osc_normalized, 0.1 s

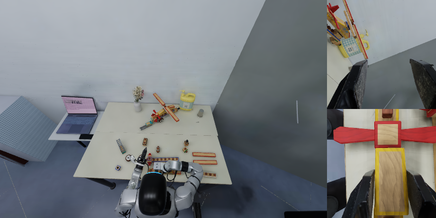R 196 -6 42, 2 45 -89, 100 -2 1, 31. L 289 96 213, 92 -29 28, -34 -16 93, 50. Camera -57 -44 1066, 65 2 -76, 3 -100 -1

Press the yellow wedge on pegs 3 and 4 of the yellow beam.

[-0.001, 0.001, -0.007, -0.013, 0.000, -0.008, 1.00, 0.000, 0.000, 0.000, 0.000, 0.000, 0.000, -0.23]
